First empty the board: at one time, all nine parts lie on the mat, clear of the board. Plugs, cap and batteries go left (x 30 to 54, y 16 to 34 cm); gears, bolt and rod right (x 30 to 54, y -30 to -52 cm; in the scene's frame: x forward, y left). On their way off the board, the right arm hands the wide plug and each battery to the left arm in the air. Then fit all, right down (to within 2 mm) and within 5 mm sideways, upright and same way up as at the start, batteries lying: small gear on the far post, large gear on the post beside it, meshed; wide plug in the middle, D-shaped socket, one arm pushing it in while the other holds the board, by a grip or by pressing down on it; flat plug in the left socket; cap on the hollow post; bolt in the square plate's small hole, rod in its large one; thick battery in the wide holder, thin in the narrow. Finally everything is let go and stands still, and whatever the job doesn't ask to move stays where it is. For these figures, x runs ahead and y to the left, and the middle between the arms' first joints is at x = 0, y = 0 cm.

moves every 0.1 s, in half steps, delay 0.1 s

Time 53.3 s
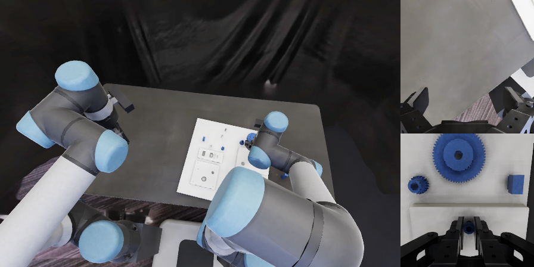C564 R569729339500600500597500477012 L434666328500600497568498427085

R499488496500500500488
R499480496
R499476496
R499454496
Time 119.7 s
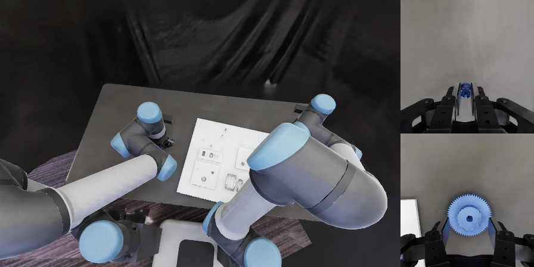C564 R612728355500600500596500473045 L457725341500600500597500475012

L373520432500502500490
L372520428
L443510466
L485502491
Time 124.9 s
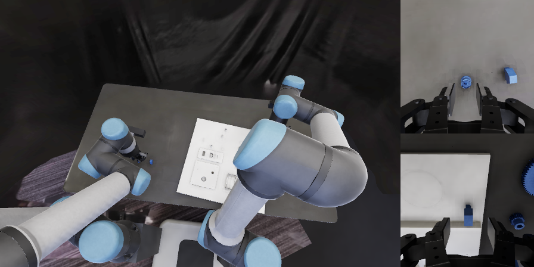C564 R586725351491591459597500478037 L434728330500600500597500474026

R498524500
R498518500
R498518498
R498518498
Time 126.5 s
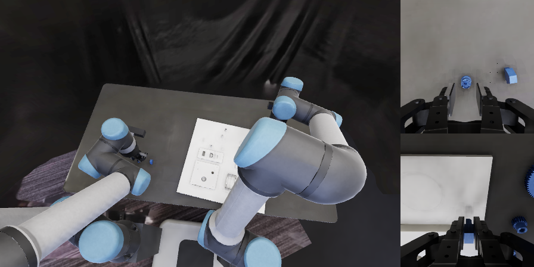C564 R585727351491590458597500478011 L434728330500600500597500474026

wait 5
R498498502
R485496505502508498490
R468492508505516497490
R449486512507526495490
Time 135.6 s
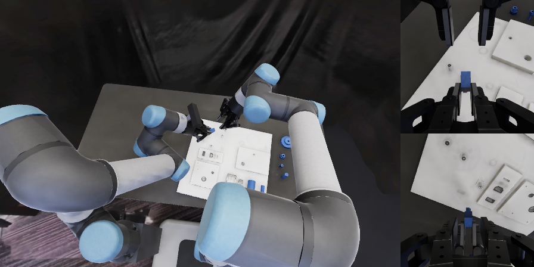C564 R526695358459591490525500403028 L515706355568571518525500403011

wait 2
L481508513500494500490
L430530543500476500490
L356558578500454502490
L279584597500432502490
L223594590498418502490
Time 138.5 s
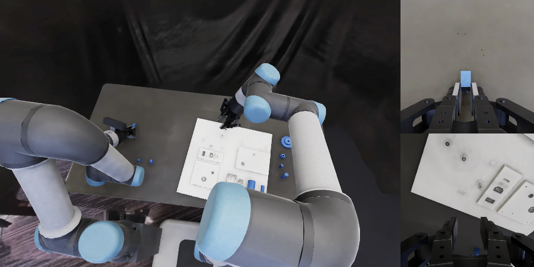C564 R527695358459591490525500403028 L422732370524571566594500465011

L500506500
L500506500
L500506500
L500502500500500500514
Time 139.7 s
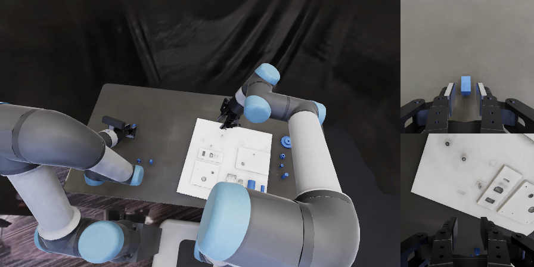C564 R527695358459591490525500403028 L422728370524571566594500465032

L500488500500500498508
hold
hold
hold
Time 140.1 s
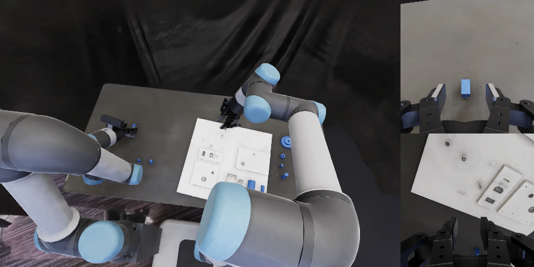C564 R527695358459591490525500403028 L422726370525571566594499465047

hold
R502504498500498500500
R510510490500492498500
R525520476503484496500
R538530461504476493500
R549538446505470493500
R555544435504462491500
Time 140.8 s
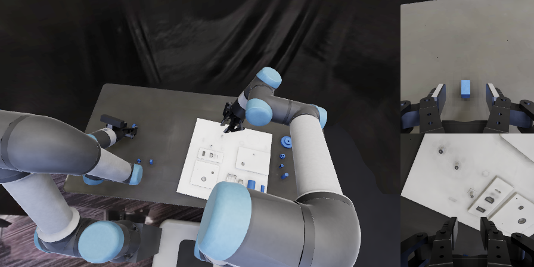C564 R532699354463592487536501407028 L422726370525571566594499465047

R560548424504456493500
R563550417504450493500
R565550409501448494500
R564548404501446496500
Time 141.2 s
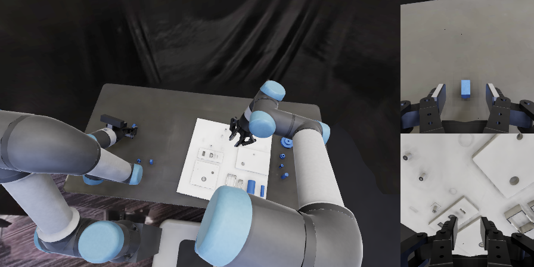C564 R543708340472594479560500420028 L422726370525571566594499465047

R560546402498446498500
R556544401496446499500
R550540404494448501500
R543536407493450503500
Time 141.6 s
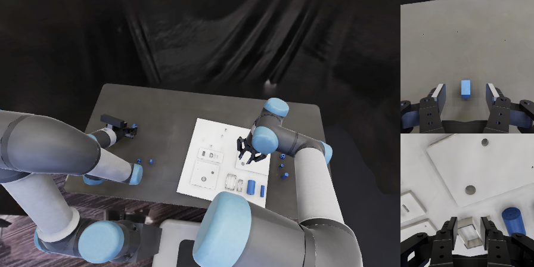C564 R554716323482594470583498445028 L422726370525571566594499465047

R537530416493456505500
R529526424493460505500
R523520437493468505500
R516514452495476505500
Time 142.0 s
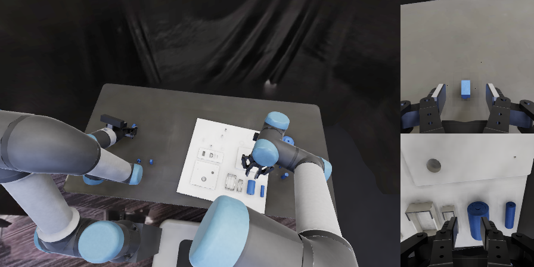C564 R560722308489591461595499469028 L422726370525571566594499465047

R510508469497486504500
R503504486500494502500
R499502494
hold
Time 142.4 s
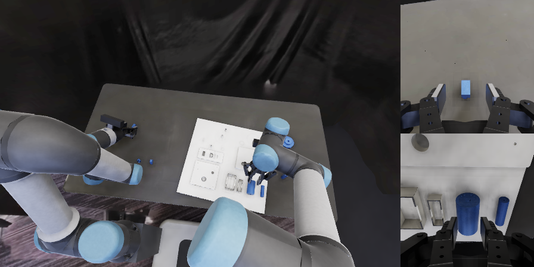C564 R562723304490590459598500478028 L422726370525571566594499465047

hold
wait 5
R498500500500500500519
R500500500500500500519
R498510500500500500518
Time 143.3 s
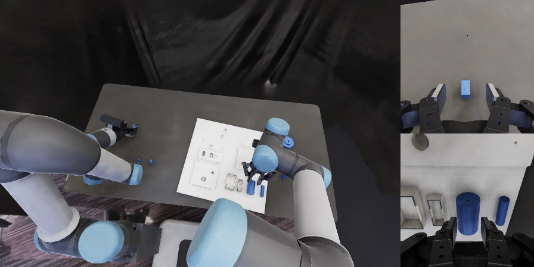C564 R562723303490591459597500478035 L422726370525571566594499465047

R498520498500500500506
R496520497
R498520500
R498520500
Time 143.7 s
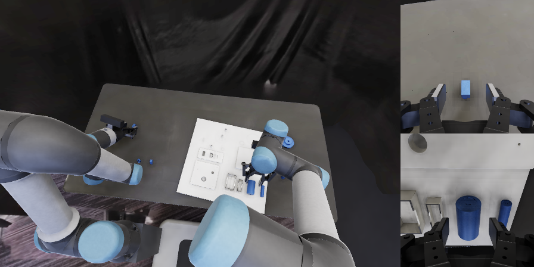C564 R562726303490591459597500478047 L422726370525571566594499465047

R500522500
R498520498
R498520500
R498520498
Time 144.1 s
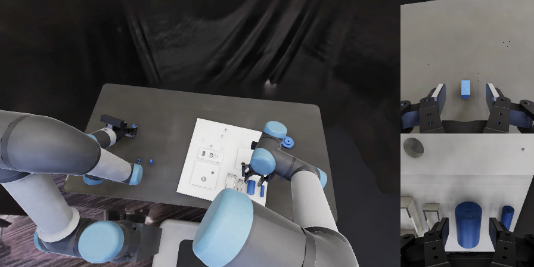C564 R562729303490591459597500478047 L422726370525571566594499465047

R500514500
R498512498
R498510500
R498508500498498500460
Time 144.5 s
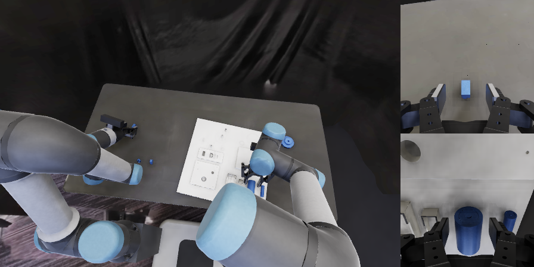C564 R562731303490591459597500478047 L422726370525571566594499465047

R500504500498498500460
R500500500500500500460
R500498500500500500469
R500478500500500500469
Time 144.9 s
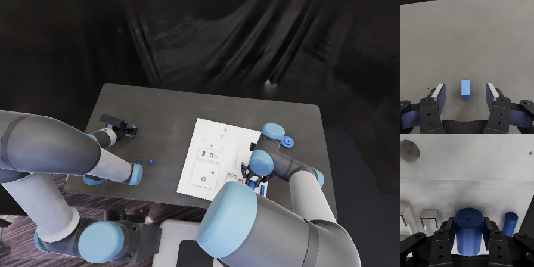C564 R562732303491591459598500478031 L422726370525571566594499465047

R500458500500500500469
R502462502
R501482504
hold
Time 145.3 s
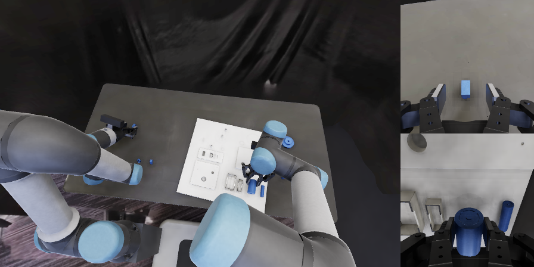C564 R561727303491591459598500478031 L422726370525571566594499465047

hold
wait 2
R499500504
R495498513500506498490
R489496526503514496490
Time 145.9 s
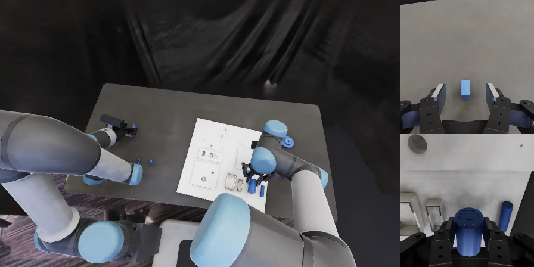C564 R561727303491591459597500478031 L422726370525571566594499465047

R482492541505522497490
R475488552507528495490
R471484564507534495490
R463480572507540495490
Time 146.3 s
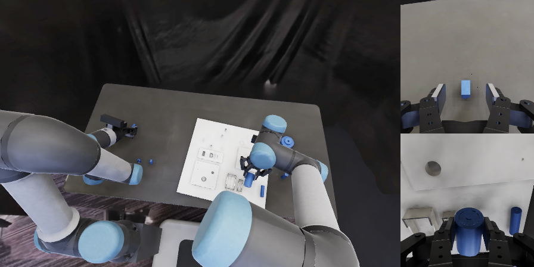C564 R558725311488592464593498464031 L422726370525571566594499465047

R458478579507544497490
R451476584507546497490
R447474585504548499490
R440470586504548501490
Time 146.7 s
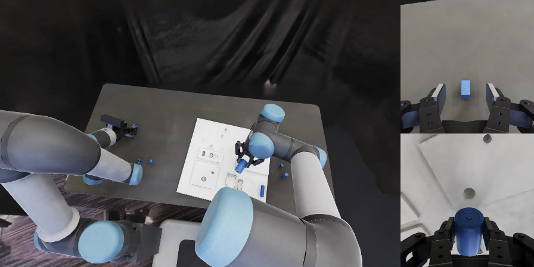C564 R551721325481594472580499440031 L422726370525571566594499465047

R436466585502550502490
R433466583501548504490
R434466579499548506490
R435466573498544508490
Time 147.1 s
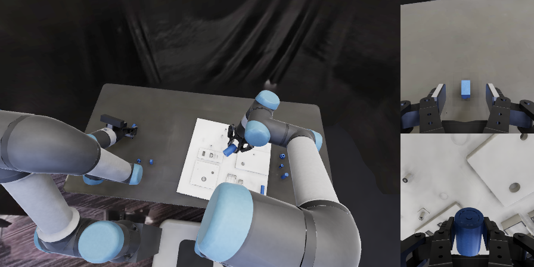C564 R539715340472594481558501418031 L422726370525571566594499465047

R436466567496540507490
R440468557496536507490
R446472548495530507490
R456478538495526505490
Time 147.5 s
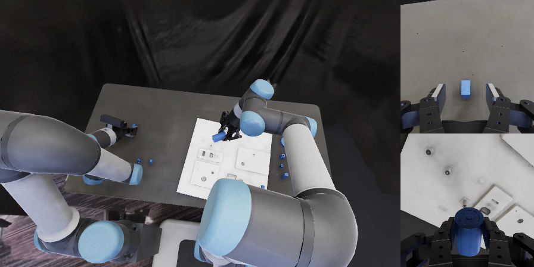C564 R528709352463592487536501407031 L422726370525571566594499465047

R466484530495518505490
R480490518497512504490
R490496508
hold
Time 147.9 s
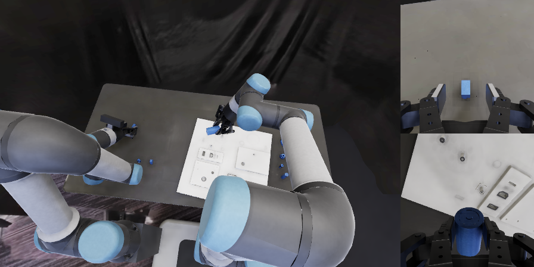C564 R523706357459591489525500403031 L422726370525571566594499465047

hold
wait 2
L526496505500508502500
L591484516500528502500
L681462521500556502500
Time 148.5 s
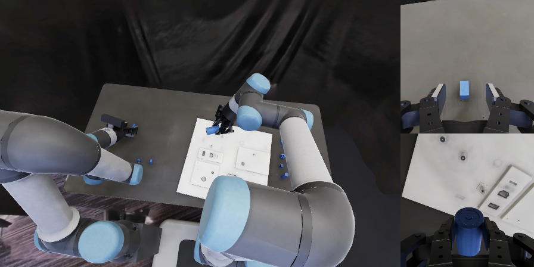C564 R522706357459591489525500403031 L425725370526571565593500463047

L764440507500580500500
L811418474500594500500
L712442470500564500500
L703434444500564500500
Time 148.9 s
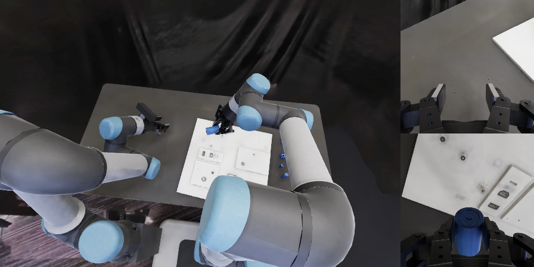C564 R522706357459591489525500403031 L469715370553572546566500425047

L697432422500564498500
L731412395503576496500
L647440417502550498500
L567470458500524500500
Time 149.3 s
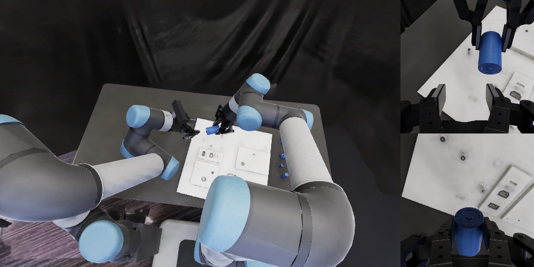C564 R522706357459591489525500403031 L503703356567571522532500405047

L519492487500508500500
hold
hold
hold
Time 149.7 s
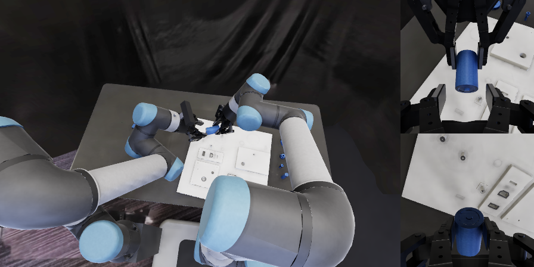C564 R522706357459591489525500403031 L508700353568571518526500403047

hold
L506506501
L510510502
L514512503
L512508502
L510506502
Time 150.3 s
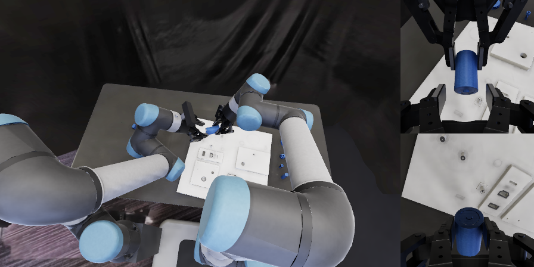C564 R522706357459591489525500403031 L510701353568571518525500403047

L510506502
L510508502500502500500
L509508504
L507506504
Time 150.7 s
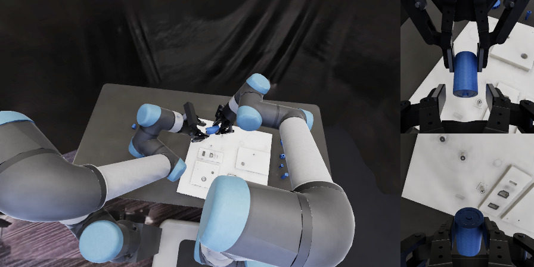C564 R522706357459591489525500403031 L511703354568571517525500403047

L507506504
L506504503
L506504503
L506504503
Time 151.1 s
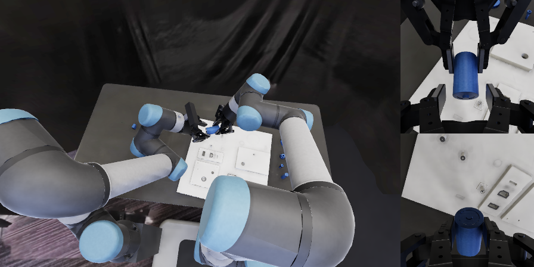C564 R522706357459591489525500403031 L512704354568571517524500403047

L508504502
L508504502
L506504501
L506504503
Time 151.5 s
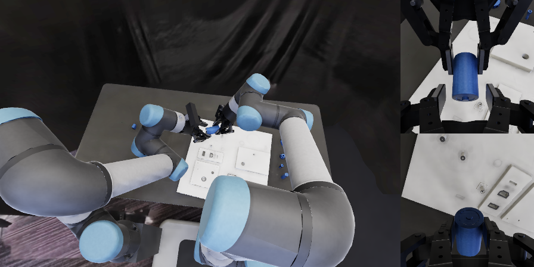C564 R522706357459591489525500403031 L513704354568571517524500403047

L506504503
L506502503
L504504501
L504504501
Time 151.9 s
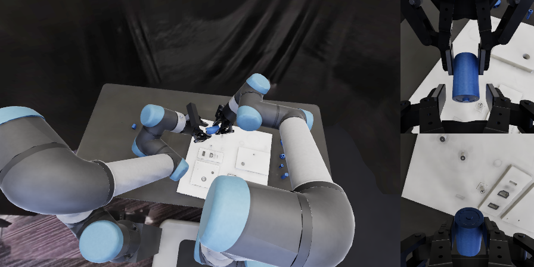C564 R522706357459591489525500403031 L514705354568571517524500403047

L506506501
L504504501500500500460
L502502500500500500460
L502500500500500500460
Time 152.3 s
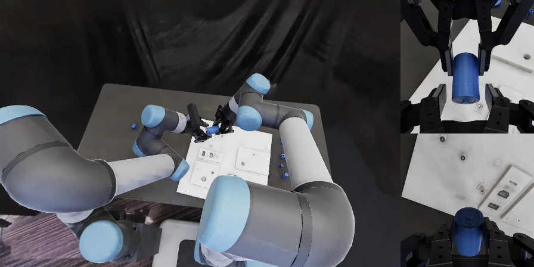C564 R522706357459591489525500403031 L514706354569571517524500403038

L502498500500500500469
L502498500500500500469
L502500500500500500469
hold
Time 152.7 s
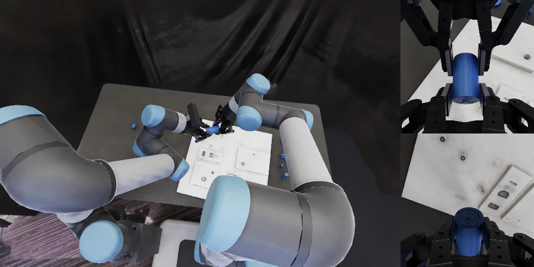C564 R522706357459591489525500403031 L514706354568571517524500403031

hold
R500498500500500500516
R500498500500500500516
R500498500500500500516
R500498500500500500510
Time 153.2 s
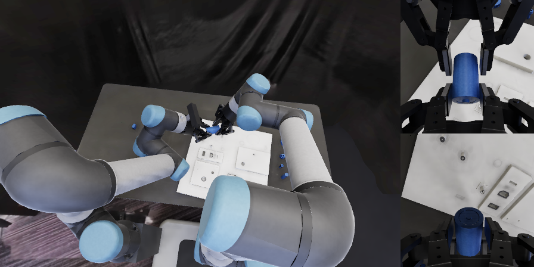C564 R522706357459591489525500403042 L514706354568571517524500403031

R509476504
R521454506
R527440509
R527442507
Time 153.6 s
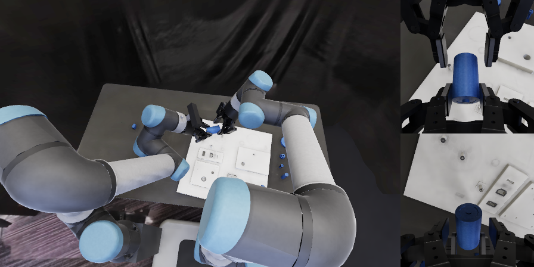C564 R524701357459591489525499403047 L514705354569571517524500403031

R517462507
R511480504
R506494503
R504494503
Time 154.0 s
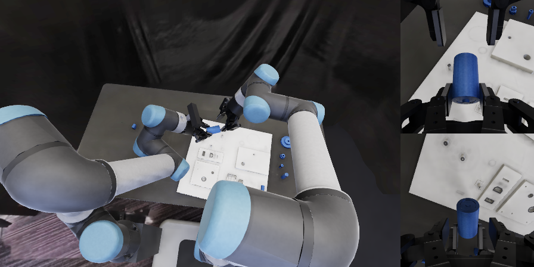C564 R527696358459591489525499403047 L514706354569571517524500403031

R504496503
R504494503
R504494503
R504496503
R504496503
R504496503
R504496503
R504496503
R504496503
R502496502
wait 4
L489506506500494500490
L463528523499482504490
L421556541497462506490
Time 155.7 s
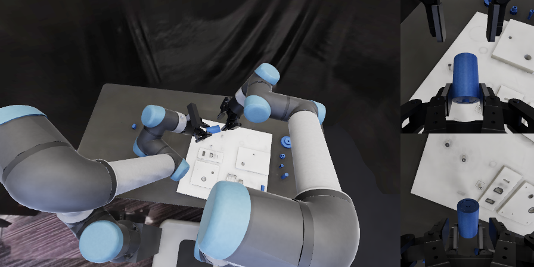C564 R527695358459591489525500403047 L513706355568571519526500404031

L377582557496442507490
L337592560497426506490
L310590556499416506490
L290580542500410502490
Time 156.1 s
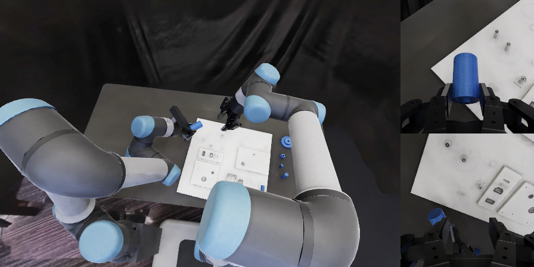C564 R527695358459591489525500403047 L491719365555574540559500419031

L283564525502410500490
L291546506505416497490
L316528492507428497490
L354514484507444495490
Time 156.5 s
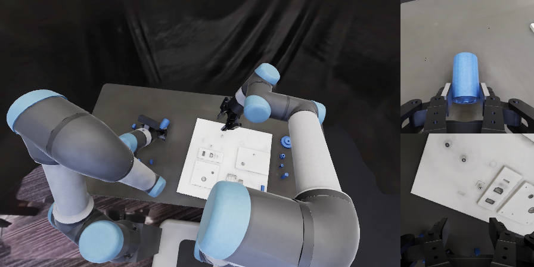C564 R527695358459591489525500403047 L454730370526572564592501461031

L407506486505464497490
L455504491500484498490
L485502495
L495502495
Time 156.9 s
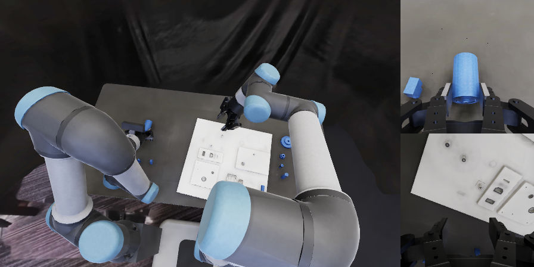C564 R527695358459591489525500403047 L439731368513570570598500481031

L496500497
hold
L496500497
L496500497
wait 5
L500502500
L500504500
L500506500
L500506500
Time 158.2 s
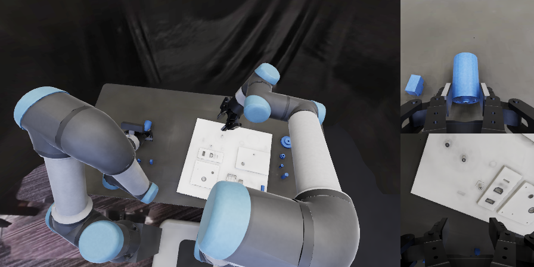C564 R527695358459591489525500403047 L439732368513570570598500481031

L500506500
L500506500
L500504500500500500514
L500502500500500500513
